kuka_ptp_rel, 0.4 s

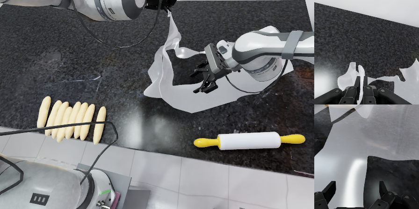R joints 143 -69 -124 -110 -8 143 -103, 516 22 19, -27 72 -64, 94 35 0, 81. L joints 5 10 -18 -124 -10 167 -13, 676 153 266, 52 -21 -83, 9 -95 29, 9. Camera 78 -15 717, 39 22 -89, 24 -96 -13

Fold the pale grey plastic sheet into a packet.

R: PTP_REL {A1 -0.20, A2 -0.26, A3 0.07, A4 -0.21, A5 -0.21, A6 0.25, A7 0.04}
R: GRIP(80.0)
L: PTP_REL {A1 -0.64, A2 4.48, A3 -1.91, A4 5.47, A5 1.12, A6 -2.91, A7 2.19}
L: GRIP(0.1)
